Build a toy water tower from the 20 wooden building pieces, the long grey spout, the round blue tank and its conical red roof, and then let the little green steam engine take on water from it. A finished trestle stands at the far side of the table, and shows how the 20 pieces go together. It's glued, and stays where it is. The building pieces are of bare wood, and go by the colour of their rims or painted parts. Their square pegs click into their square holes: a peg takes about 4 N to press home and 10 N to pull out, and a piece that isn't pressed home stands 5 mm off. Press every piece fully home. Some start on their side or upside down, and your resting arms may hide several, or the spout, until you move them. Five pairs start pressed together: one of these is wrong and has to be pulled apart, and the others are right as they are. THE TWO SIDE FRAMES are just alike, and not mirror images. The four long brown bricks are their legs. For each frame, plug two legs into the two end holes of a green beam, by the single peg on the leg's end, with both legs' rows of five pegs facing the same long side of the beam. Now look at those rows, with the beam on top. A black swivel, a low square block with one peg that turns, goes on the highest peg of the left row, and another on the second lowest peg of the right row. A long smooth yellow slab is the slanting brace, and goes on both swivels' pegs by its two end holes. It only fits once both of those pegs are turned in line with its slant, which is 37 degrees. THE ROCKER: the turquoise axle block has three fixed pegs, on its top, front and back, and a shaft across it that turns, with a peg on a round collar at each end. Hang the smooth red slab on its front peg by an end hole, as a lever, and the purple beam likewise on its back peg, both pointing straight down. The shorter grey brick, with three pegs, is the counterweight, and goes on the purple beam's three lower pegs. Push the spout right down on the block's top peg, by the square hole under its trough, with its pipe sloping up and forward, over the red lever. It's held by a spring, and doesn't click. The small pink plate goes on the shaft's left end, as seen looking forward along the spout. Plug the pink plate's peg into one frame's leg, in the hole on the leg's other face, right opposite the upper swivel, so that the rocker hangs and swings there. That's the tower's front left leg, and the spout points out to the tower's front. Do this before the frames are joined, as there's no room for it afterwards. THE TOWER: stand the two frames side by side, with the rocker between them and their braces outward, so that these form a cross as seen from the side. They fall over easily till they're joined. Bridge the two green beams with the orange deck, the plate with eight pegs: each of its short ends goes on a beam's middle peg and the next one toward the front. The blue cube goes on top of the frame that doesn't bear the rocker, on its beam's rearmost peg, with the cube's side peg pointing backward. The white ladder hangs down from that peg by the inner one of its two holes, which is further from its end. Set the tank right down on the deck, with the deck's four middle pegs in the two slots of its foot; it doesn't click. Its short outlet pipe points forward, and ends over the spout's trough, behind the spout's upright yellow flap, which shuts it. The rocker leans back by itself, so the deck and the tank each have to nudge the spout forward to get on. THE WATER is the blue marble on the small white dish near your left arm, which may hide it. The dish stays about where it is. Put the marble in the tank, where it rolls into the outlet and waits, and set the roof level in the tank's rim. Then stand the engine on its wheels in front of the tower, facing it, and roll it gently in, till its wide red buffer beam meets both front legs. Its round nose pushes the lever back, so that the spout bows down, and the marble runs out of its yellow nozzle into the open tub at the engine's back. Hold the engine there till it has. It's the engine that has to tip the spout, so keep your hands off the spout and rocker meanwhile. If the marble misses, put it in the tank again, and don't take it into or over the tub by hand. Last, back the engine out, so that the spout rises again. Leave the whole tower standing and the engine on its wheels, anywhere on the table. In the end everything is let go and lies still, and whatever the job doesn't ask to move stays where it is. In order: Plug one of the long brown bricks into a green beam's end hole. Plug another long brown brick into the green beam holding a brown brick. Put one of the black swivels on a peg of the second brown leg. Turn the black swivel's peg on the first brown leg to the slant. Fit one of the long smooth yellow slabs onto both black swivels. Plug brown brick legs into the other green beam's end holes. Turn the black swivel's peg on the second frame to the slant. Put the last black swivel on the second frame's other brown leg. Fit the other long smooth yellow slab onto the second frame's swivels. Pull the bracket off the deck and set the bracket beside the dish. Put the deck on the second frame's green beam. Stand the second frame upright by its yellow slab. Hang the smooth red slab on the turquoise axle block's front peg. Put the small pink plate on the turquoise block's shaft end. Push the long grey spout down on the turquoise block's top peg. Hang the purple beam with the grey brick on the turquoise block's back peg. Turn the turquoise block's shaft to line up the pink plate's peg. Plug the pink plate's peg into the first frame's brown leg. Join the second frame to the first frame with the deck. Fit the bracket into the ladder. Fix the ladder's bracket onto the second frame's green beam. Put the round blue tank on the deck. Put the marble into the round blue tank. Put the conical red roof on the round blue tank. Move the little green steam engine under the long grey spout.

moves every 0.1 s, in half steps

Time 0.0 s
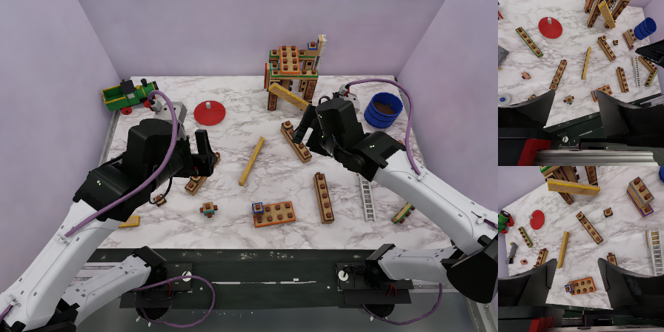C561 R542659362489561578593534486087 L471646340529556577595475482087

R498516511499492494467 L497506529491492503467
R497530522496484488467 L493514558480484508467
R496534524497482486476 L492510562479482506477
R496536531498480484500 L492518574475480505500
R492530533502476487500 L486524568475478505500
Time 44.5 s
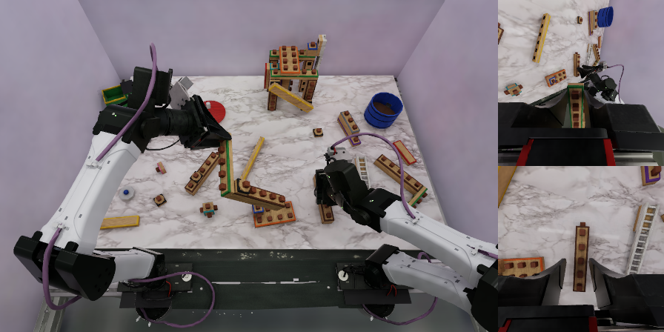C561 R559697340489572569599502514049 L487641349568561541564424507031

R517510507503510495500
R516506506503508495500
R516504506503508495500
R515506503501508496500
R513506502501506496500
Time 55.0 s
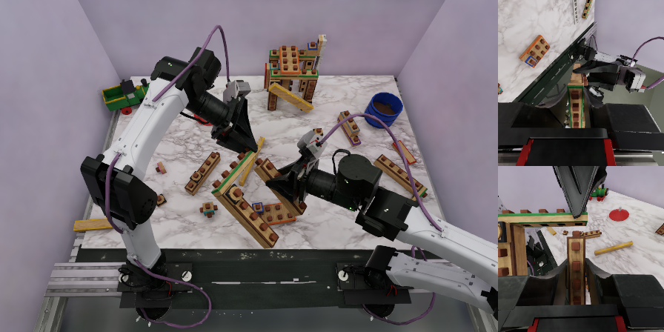C561 R514650327415520548552523582031 L504641340580556479555417488031

L501500488
L502504489
L503508488
L505514489
L507518490
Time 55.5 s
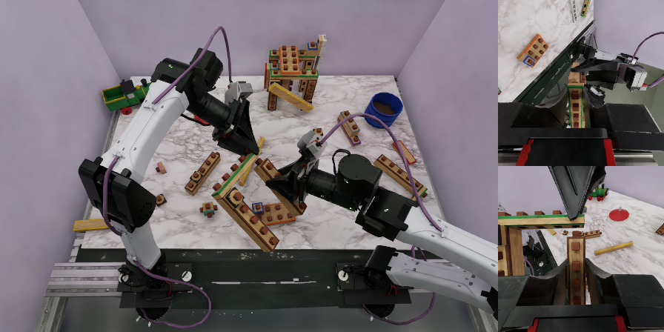C561 R514650327415520548552523582031 L505640338580556479554417486031

L506516494
L505516496
L504514498
L501512498495498504490
L500510500495498504490
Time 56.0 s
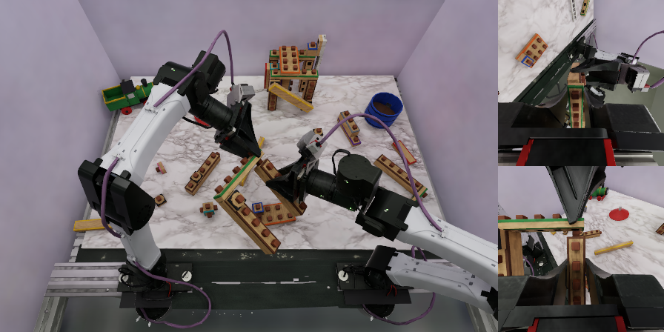C561 R514651327415521548552523582031 L506641337580556478554417486031

L500510500495498504490
L499510502495498504490
L500510500495498504490
L499510502
L499510502
L499510502
L499510502
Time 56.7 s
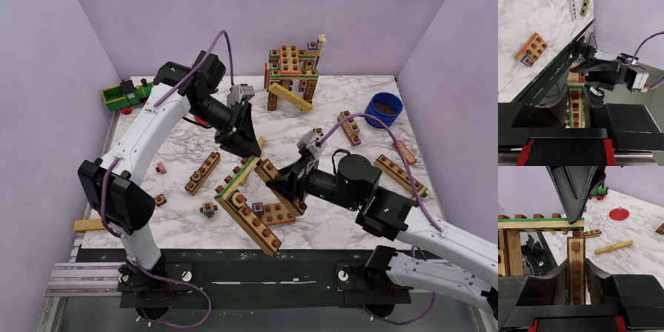C561 R514651327415521548552523582031 L506641337580556478555417487031

L499510502
L499510502
L500508500
L500506500
L500504500
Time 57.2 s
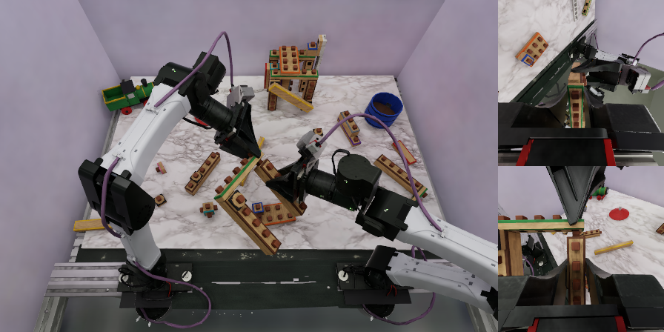C561 R514651327415521548552523582031 L506642337579557478555418488031

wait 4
R498474503506500509490 L503508499499500502490
R494454506510500514490 L504514498498500503490
R491440506514500519490 L504516498
R491436506516500520490 L501516503499500504490
R491432503514498522490 L496514509
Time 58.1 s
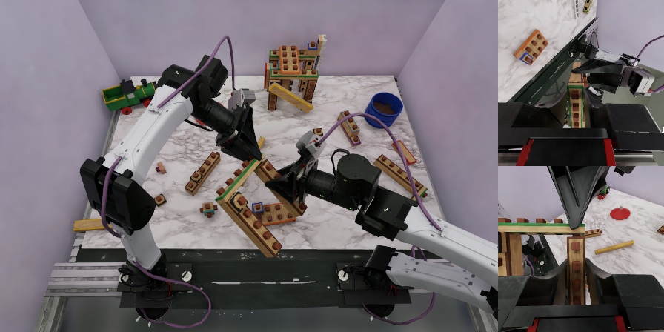C561 R513651327414521547551523583031 L507643336579557476556418490031

R492428504516498523490 L493514514504498505490
R491426503516498523490 L493518517504496505490
R489422502517498525490 L494518516506498506490
R489418502518498527490 L494520516506498506490
R493426507516500523490 L497516512505498503490
R495432511514502522490 L497512508503500502490
R497438512514504519490 L499508504
R497440512514504519490 L501504503502500501490
R497446512512504518490 L499500502
R497452512512504515490 L500498500501500498490
R498456513510506514490 L499496497
R498456513510504514490 L501496498
R498456513510504514490 L501496498
R498456513510504514490 L501496498
R498456513510504514490 L499496497
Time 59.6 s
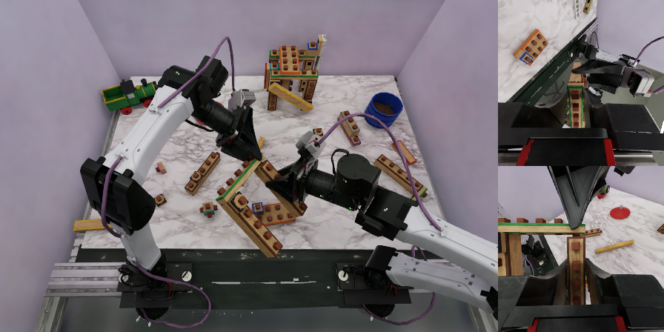C561 R514651327415522547552523582031 L507644336579557476556418491031

R497456512510504514490 L499496497
R497456512510504514490 L499496497
R497456512510504514490 L498496496
R498458511510504514490 L498496496
R496460509510504514490 L498498496
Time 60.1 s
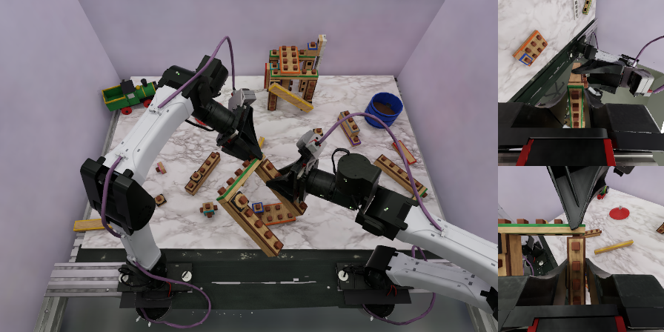C561 R514651327415522548552523582031 L507643336579556476556418490031

R496462509510504514490 L496498495
R496462509508504513490 L498500496
R497466508509502511490 L497502498
R498470506508502510490 L497506498
R498470506508502510490 L497506498
R496456509510504514490 L500508493497502505490
R496440514514504519490 L504510486497502508490
R495422518519506525490 L508514481492502504490
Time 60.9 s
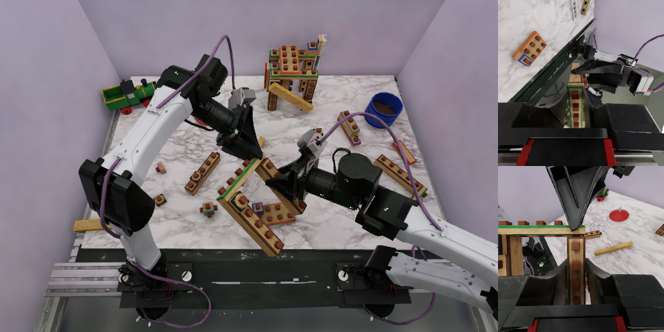C561 R513650328415520548552523582031 L507642336580556477555417490031

R494402520523506530490 L508518477487502501490
R494404520523506530490 L508520474491500503490
R494402520523506530490 L508518474493498507490
R494402520523506530490 L507512476497504512490
R496404521523508530490 L509510479499508516490
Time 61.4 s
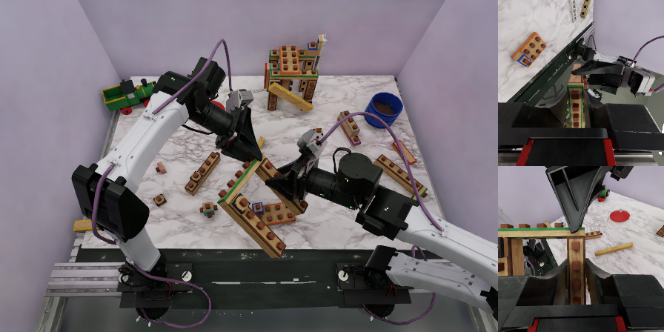C561 R513649328414519547551523583031 L507643336581555480554417491031

R496406521522508529490 L512510482494514516490
R496410521522508529490 L514514483490520515490
R498418521518508527490 L513524484483518511490
R497424519517506525490 L510532485481516504490
R494424513518504524490 L507532476484508506490
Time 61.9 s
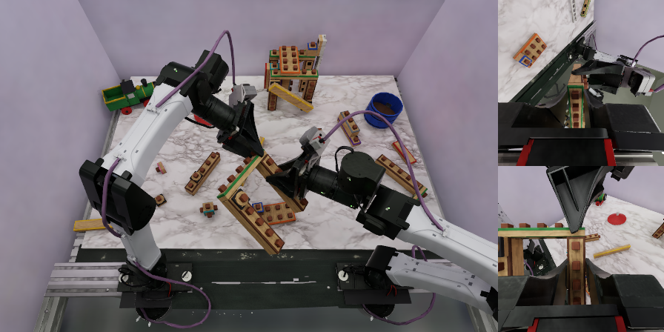C561 R514647329415517550552523582031 L508641337580557479555418488031

R492422512519504525490 L505530470487504508490
R492450504512500518490 L502526479491502506490
R491474499508498510490 L498516489496500507490
R494486498506498506490 L496514495497500508490
R496502495500498500490 L496510499500500507490
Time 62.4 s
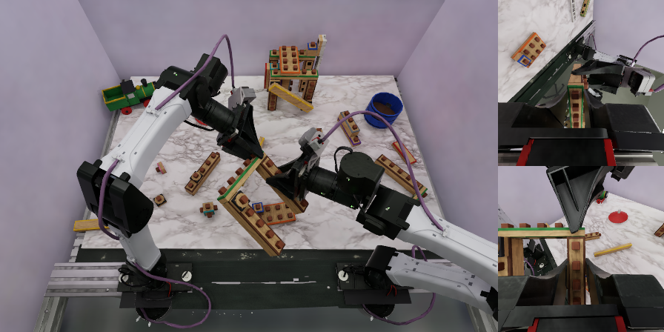C561 R514648328415519549552523582031 L508642336580555478555417490031

R498518492498496496490 L496508502501500506490
R501528488494496494490 L494508506504498505490
R502538487492496490490 L494506508504498505490
R503544485489496488490 L493506510504498505490
R504550483488494485490 L492504509504498505490
R505556482487494484490 L492504512507496504490
R505556482487494484490 L492504512507496504490
R505556482487494484490 L493504510507498504490
R505556482488494485490 L492504509505498503490
R504550483490496486490 L494504506504498505490
R502544487491496489490 L496504502
R502536489492498490490 L498504499502500504490
R503536492492498490490 L497504501
R502538489492498490490 L496506502
R504538491492498490490 L496506502
R504538491492498490490 L496504502
R503538492492498490490 L496504502
R504538491492498490490 L496504502
R503536492492498490490 L496504502
R503536492492498490490 L498504503
R503536492492498490490 L498504503
R503534492492498490490 L498504503
R503532492494498491490
R503528495493498493490
R503528495493498493490
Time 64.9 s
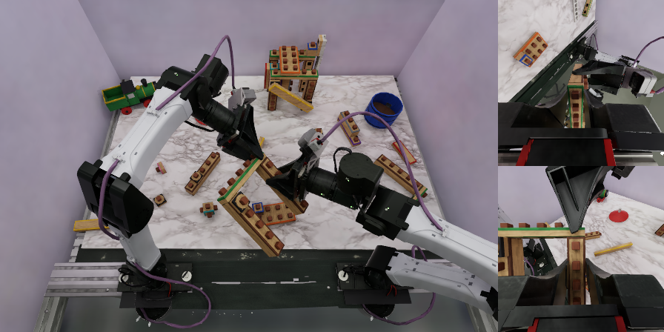C561 R514649328415520548552523582031 L508643336579557479556418489031

R503526495493498493490
R503526495493498493490
R503526495496498492490
R503524495496498492490
R503524495496498492490
R503522495494500494490 L500496500
R503522495494500494490 L500496500
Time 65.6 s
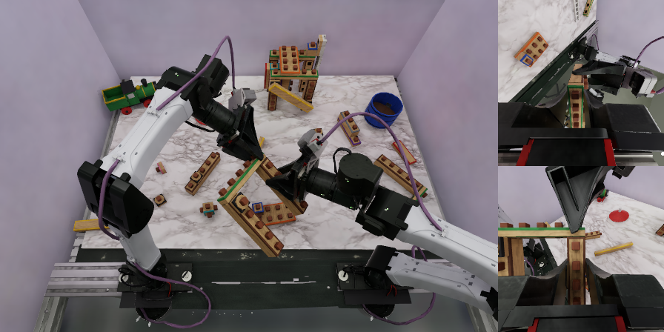C561 R514650328414519548552523582031 L508643336579558479557418489031

R503522495494500494490 L499496502501500498520
R503520495496500492490 L499494502501500498520
R505520496496500492490 L502494501501500498519
R498494499 L503490502502502494500
R489462505508498510490 L505488503503502492500
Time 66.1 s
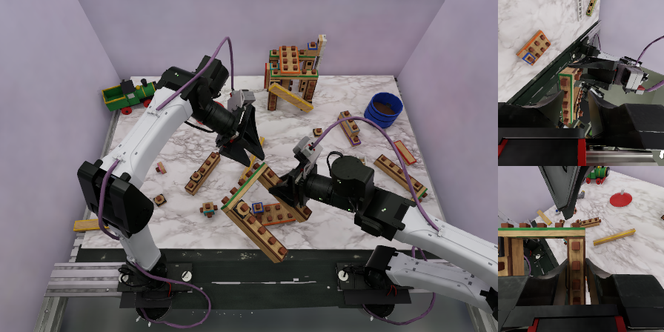C561 R516659326417531546554524580031 L507644336577560479559420490050

R488452507510498514490 L506488502503502492500
R488452507510498514490 L506488502503502492500
R488454507510500514490 L506488502502502494500
R490456508510500514490 L506488502502502494500
R491462506509500511490 L506490502502502494500
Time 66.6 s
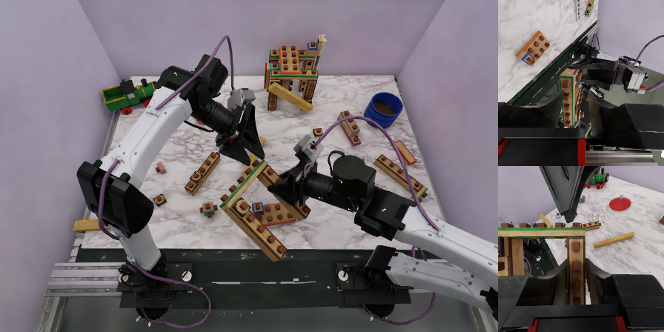C561 R515656327416527547554524581031 L507643336578558479558419489050

R495470504506500509490 L506496502
R497482501 L503500502
R497484501 L503502502
R497486501 L503502502
R497486501 L503502502
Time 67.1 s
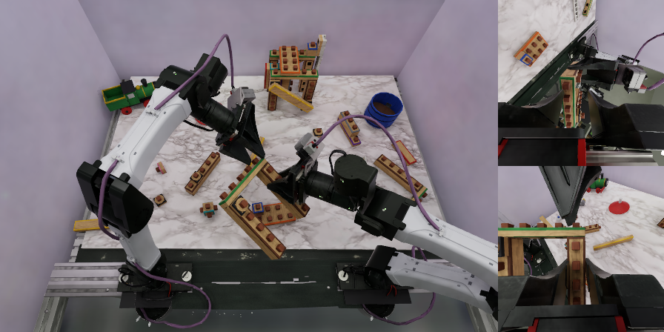C561 R515655327416526548554524581031 L507642336579557479556418489050

R498488499 L503504502
R498488499 L503504502
R498488499 L502504501
R498488499 L502504501
R498488499 L502504501
R498488499 L502504501
R498490499 L502504501
R498490499 L502504501
R498490499 L501504503
R498490499 L501506503
R497492501 L501506503
R497492501 L501506503
R497492501 L501506503
R498492499 L501506503
R497492501 L501506503
R497492501 L501506503
R498492499 L501506503
R516508491500500500490 L484490513
R533524486 L467476521
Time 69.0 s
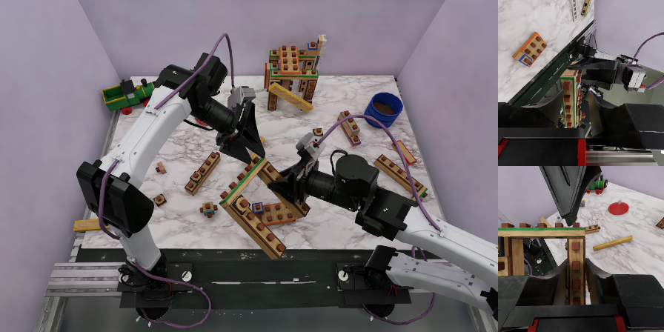C561 R515652327415522548553523582031 L507641337580556479555417488050

R542542509497510493490 L469478518
R552592537487520477490 L470482502
R541642544475522462490 L477486480493500503500
R532660531468518457490 L485486476493502500500
R525652509469512460490 L486486478
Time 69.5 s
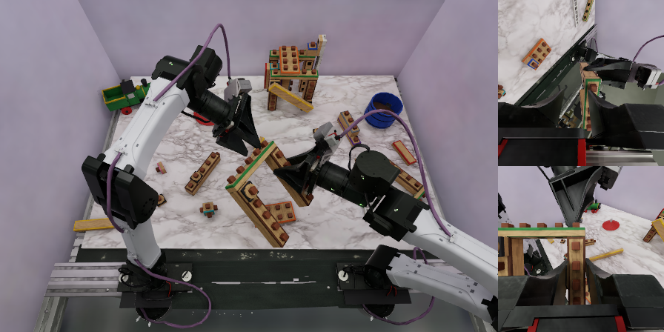C561 R518643332416510553554522581031 L505641341580557480556418486050

R534652518469516460490 L488484478493500500500
R536652519469516460490 L489484481493500500500
R533650515469516460490 L491484484
R531648508469514460490 L493484488
R533644508469514463490 L496484488
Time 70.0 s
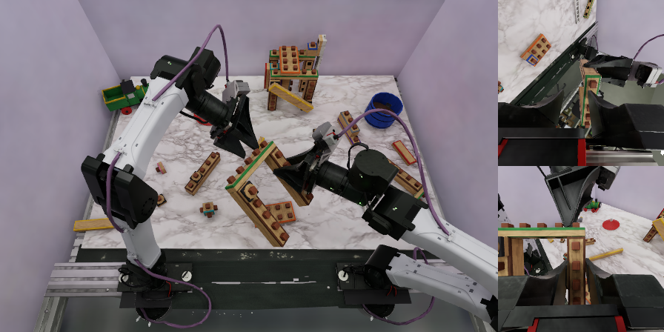C561 R518644332416511552554521582031 L504641340579558479557418489050

R532644509469516463490 L499486490
R532644509468516462490 L500486493
R548656532467524456490 L500488493
R549638530471524461490 L502492494
R554618534474524463490
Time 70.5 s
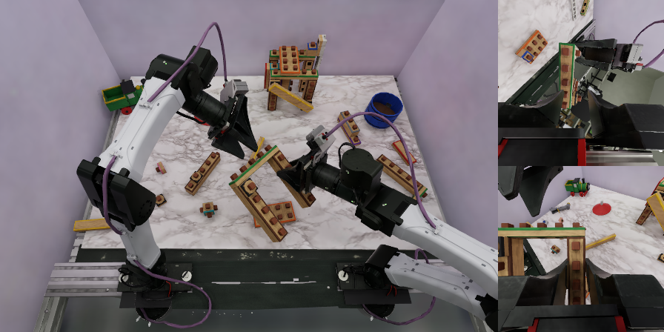C561 R523659338424526560565521573031 L503638338580556478555417489050

R546586525480520472490 L504508508
R551582532480520472490 L503512509
R559588537478522471490 L503512509
R563588535478522471490 L503512509
R564588530476522472490 L503512509
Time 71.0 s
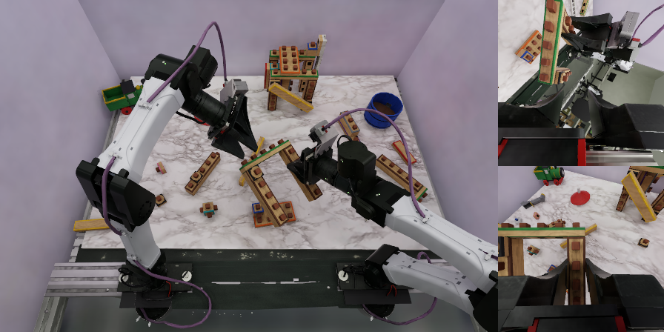C561 R532668349438537569578516560031 L503637338580556478555417489050

R565588524474520473490 L503512509
R568586521474520473490 L502512508
R573584517474520473490 L500510507
R573584513473520475490 L499510504
R573584510472518477490 L501508503
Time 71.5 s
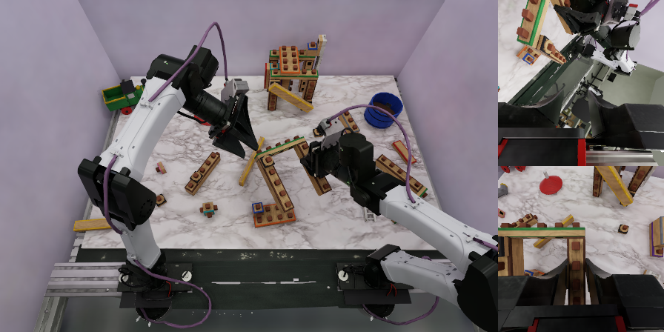C561 R544678358455548575588511545031 L503638339580556479555417489050

R576586505471520476490 L499504502
R578586499469520477490
R577582496469518477490
R579582490468518479490
R581584487467518478490
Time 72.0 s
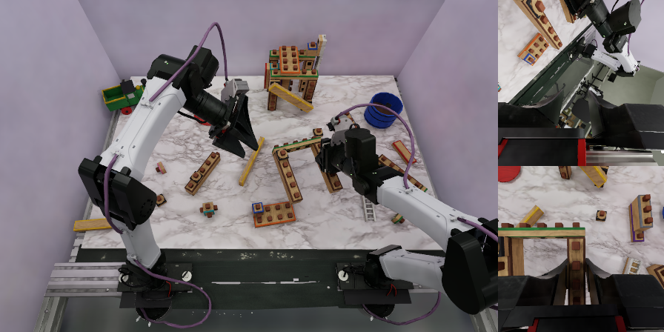C561 R557687364471557577595506531031 L503639339580556479555417488050

R575580480467518481490
R569576476468516483490
R559570469468512486490
R548566467470510487490
R539560463472506488490
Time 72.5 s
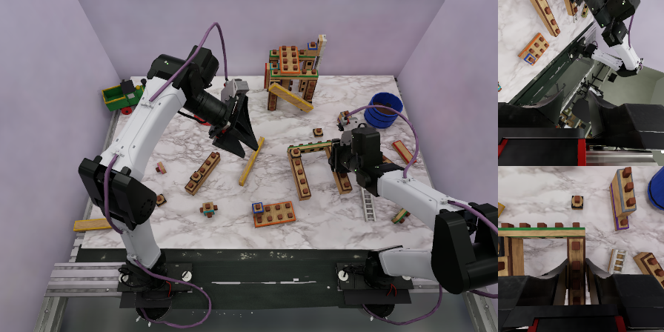C561 R571696367487566574599500517031 L503639339580557479555418488050

R527558463474504492490
R518556462476500493490
R514554461479500496490
R509552461479498496490
R508550462481498497490
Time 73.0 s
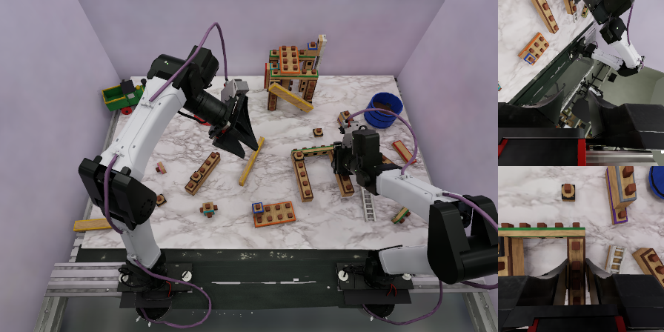C561 R574701366491569572599498514031 L503639339580557479556418489050

R509548465482498495490
R509548465483500496490
R507542464482498498490
R504536464482498498490
R502530465484498499490
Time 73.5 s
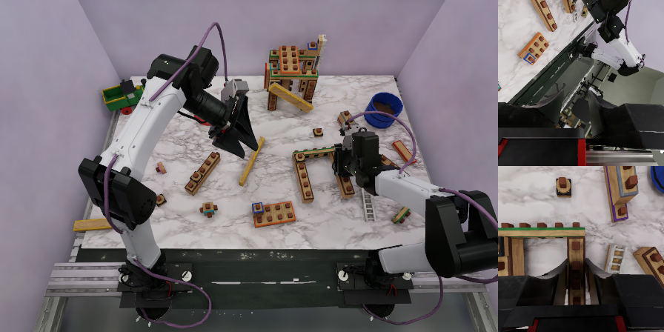C561 R576704366492570571599498513031 L503639339580557479556418489050

R499530466484496499490
R498530463484496499490
R498532463482496498490
R500530464482496498490
R498522470484498499490
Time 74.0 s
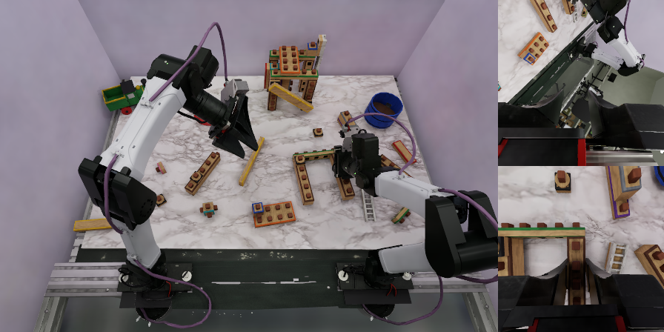C561 R576705365493571570599497513031 L503639339580557479556418489050

R499518476487498498490
R499514480491498499490
R501508488
R498506492
R500504493
R500504493
R499504494
R501502496
R501502496
R501502496
R501502496
R501502496
R501502496
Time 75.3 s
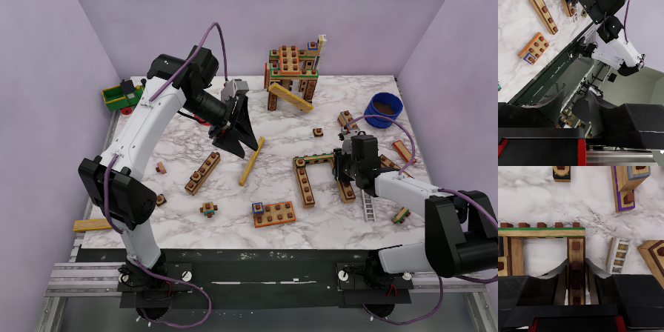C561 R576707362492574567599498514031 L503639339580557479556418489050

R501502496
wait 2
R498504503503500499490
R494508506506498502490
R493508507507498500490
R489510512511496502490
R487510516513496502490
R489510517512496501490
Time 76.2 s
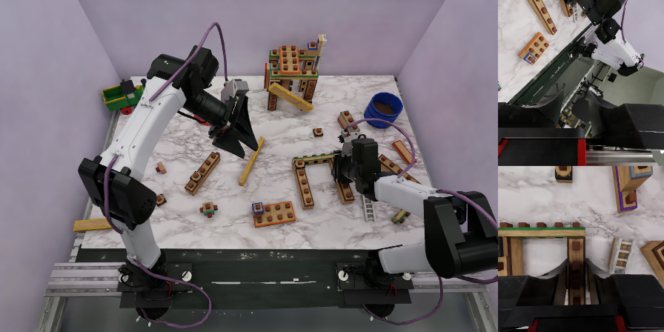C561 R576708362491571569599499514031 L503639339580557479556418489050

R490506515507496500490
R491504513
R492504512
R492504512
R492504512
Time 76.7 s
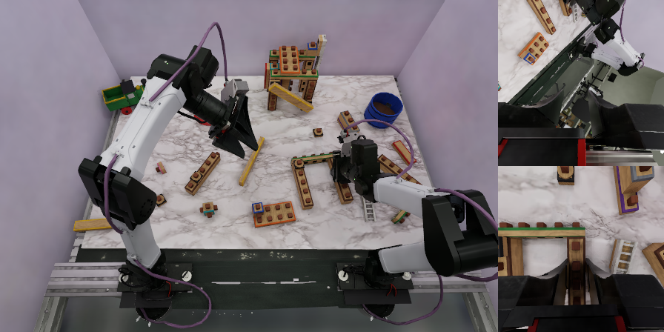C561 R575708363490570571599499516031 L503639339580557479556418489050

R495504511
R498502506
R499502504
R501502503501500498519
R501502503501500498519
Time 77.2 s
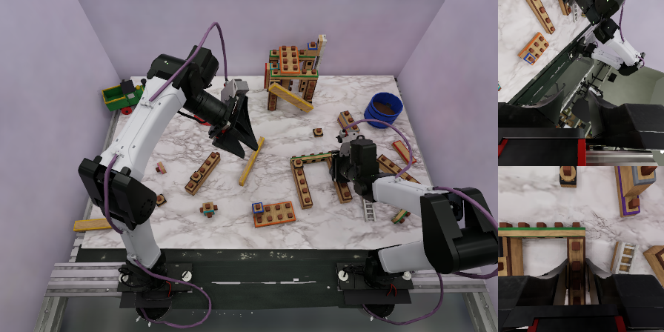C561 R574709364489569571599499517039 L503639339580557479556418489050

R501502503501500498518
R501496506
R501496506
R501496506
R502496504
R502496504
R502496504
R502496504
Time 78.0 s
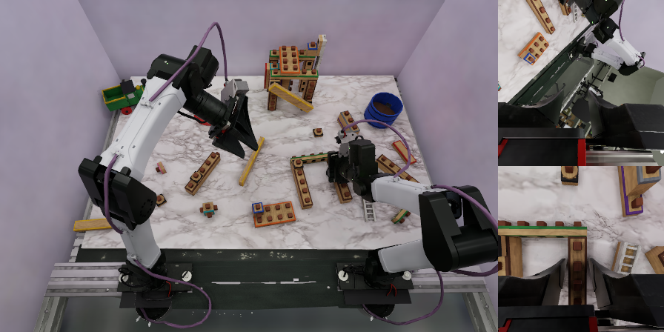C561 R574709364489569571598498517049 L503639339580557479556418489050

R502496504
hold
hold
hold
R506470477
R508440455
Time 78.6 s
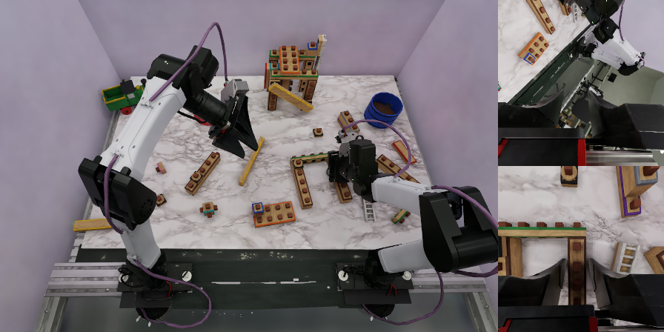C561 R574708363489569572599498517049 L503639339580557479556418489050

R504426464496500499487
R501428484491502499487
R493456517479502498490
R486464546475502498500
R487472542478502500500
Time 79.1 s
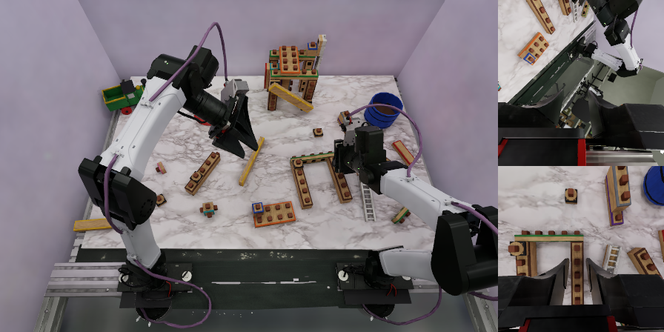C561 R574695367490570571599497517037 L503639339580557479556418489050

R483474547478502500500
R482474548478502500500
R483476544480502501500
R479476553480504501500
R479478553478504500500
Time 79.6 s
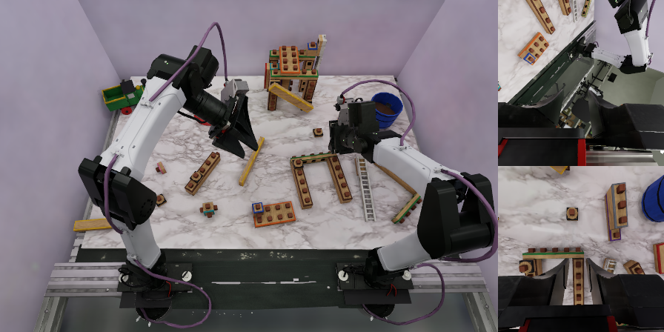C561 R571691378491576564599498516037 L503639339580557479556418489050

R482484541481504499500
R482486546481504499500
R482490541478504500500
R478490558476504501500
R478492555478506500500
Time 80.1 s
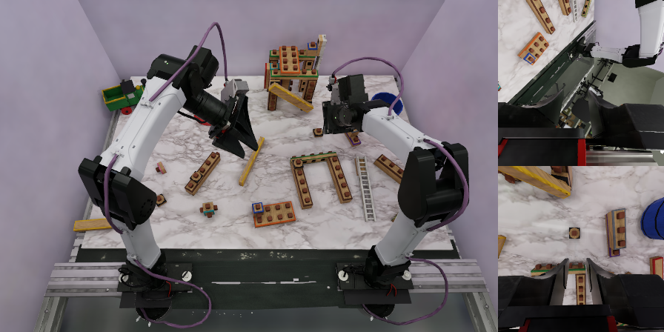C561 R568689393492581558599499515037 L503639339580557479556418489050

R483498529478504500500
R488510511481504499500
R491516503483504501500
R492518504486504500500
R491516506490502501500
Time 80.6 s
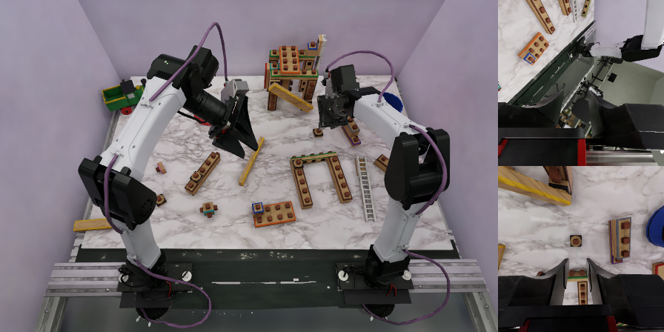C561 R566693398494585552599499514037 L503639339580557479556418489050

R493508507492502502500
R490502508494502501500
R489500512
R491502511
R492502509494502501500
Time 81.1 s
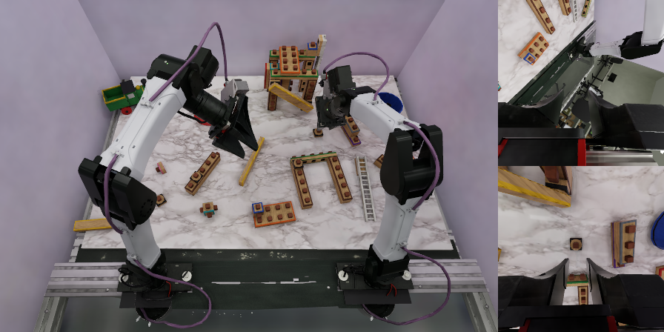C561 R566696399494587550599499514037 L503639339580557479556418489050

R491496506
R492490504
R494488498
R494488498
R494488498
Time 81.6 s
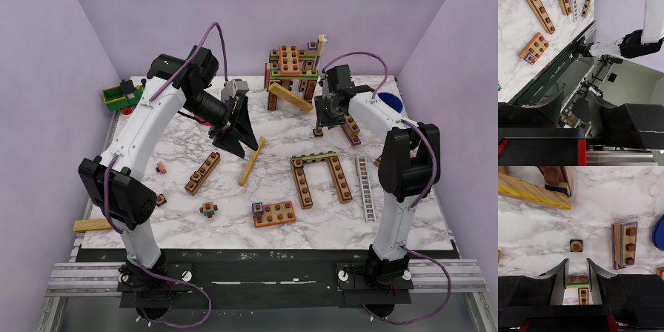C561 R565696400494587549599499513037 L503639339580557479556418489050

R494490498
R496498495
R499504494
R501504496
hold
